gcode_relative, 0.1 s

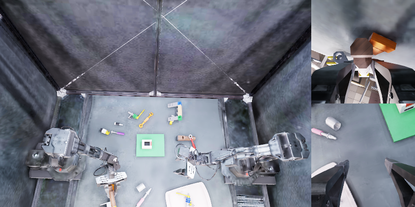R -23 -112 117, -5 69 -72, 95 -20 -26, 59. L -164 212 24, -70 4 -71, 26 -91 -32, 23. Camera -214 17 1256, 43 -1 -90, 2 -100 3

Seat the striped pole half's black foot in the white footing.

T2 G91 G1 X-0.4 Y0.5 Z10.6 A0.1 B0.0 C-0.1 S0.0
